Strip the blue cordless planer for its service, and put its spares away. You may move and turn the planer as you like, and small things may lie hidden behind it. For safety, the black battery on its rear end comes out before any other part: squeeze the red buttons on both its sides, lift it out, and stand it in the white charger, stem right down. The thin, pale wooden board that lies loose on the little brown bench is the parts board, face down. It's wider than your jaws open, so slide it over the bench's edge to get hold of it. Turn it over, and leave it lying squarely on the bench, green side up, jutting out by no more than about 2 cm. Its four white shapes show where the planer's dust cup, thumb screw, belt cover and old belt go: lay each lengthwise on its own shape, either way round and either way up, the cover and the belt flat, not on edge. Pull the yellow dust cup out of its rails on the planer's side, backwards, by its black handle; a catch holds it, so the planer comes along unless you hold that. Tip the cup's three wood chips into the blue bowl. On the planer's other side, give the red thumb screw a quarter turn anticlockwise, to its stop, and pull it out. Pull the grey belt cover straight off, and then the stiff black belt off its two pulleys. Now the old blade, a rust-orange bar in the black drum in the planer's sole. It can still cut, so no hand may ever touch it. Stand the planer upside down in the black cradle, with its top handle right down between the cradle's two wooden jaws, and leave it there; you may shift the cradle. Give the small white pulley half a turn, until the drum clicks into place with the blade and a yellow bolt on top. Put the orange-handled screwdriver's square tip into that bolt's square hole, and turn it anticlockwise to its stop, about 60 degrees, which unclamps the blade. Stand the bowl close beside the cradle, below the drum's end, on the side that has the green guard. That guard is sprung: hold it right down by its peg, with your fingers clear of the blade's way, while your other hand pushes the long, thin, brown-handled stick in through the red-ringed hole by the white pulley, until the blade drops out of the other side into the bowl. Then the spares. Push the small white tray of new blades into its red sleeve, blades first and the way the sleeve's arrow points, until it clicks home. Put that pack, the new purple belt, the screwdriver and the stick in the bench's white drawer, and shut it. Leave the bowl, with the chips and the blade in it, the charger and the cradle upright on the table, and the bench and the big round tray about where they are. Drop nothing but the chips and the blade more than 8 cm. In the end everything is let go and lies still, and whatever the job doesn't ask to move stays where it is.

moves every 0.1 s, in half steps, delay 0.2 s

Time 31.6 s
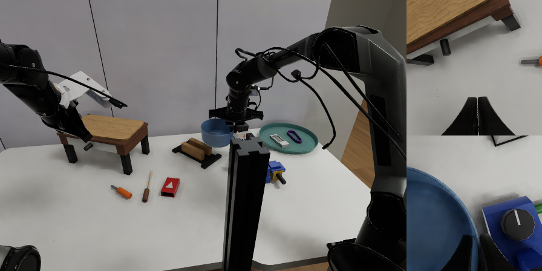C530 R523599427500591542600502494005 L423571376494582557577540450000

R496526560498506502496 L497512562490522521500
R493532562 L499514565490522523500
R492542547496502497496 L498518571486524524500
R491548531495500495496 L497522575483526528500
R489538518 L498520560486522522500
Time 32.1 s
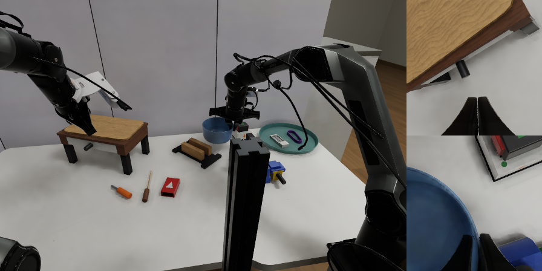C530 R524604439502591541599503489005 L423573387492583555566546440000

R490530510 L496522560484522524500
R490524508 L494522568481524525500
R488514510 L496518556484520522500
R488504510 L498520559484522522500
R489500506 L497522564481524525500
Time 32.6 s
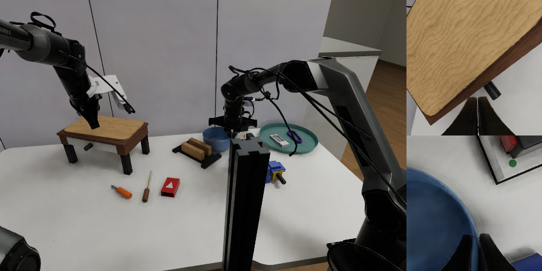C530 R524614442505593536599499488005 L422576402486586548547549427000

R491500505 L498518557484522522500
R491498505 L496522560484522524500
R493498503 L495522566483524526500
R493498503 L496520558486522522500
R493498503 L496522558486524524500
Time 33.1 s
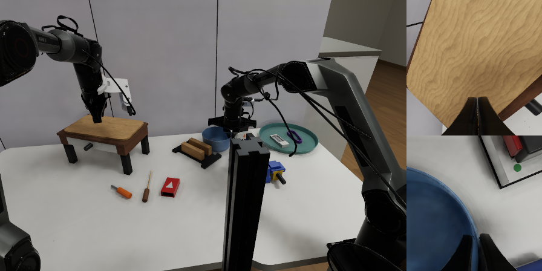C530 R524615443505592538599500488005 L420580417480588542526547415000

R495498503 L497524564487526526500
R498498502 L496520556488522522500
R498498502500498500526 L497522554490522523500
R498498502500498500526 L497520550492522523500
R500498502500500500518 L498518548492520521500
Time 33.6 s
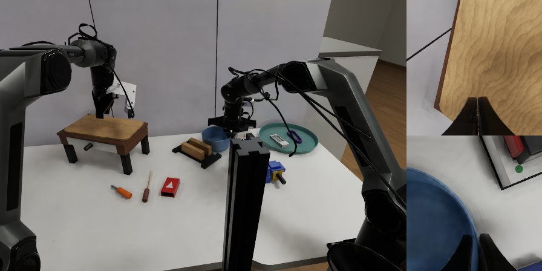C530 R523615443504592538599500488008 L419585431473588540505543410000

R500496502 L498514534493516517500
R498494502 L499512526493514515500
L500512522496512513500
L501512520496510511500
L501510516496510511500
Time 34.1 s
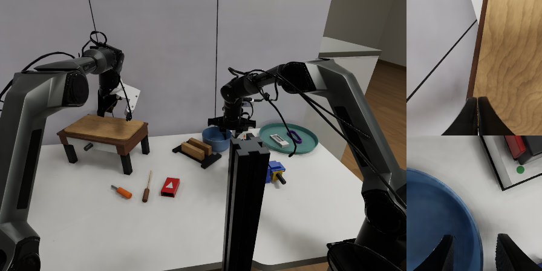C530 R523615443504592538599500488029 L418588440468585542489540409000

L502510514496508510500
L502508513496508510500
L502508513496508510500
L500508512496508510500
L501506506497504508500
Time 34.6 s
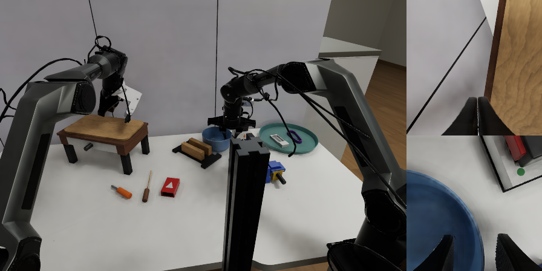C530 R523615443504592539599500488029 L418590444466584543481539410000

L502506500497502506500
L503504496
L505502497
L505504497
L503504496
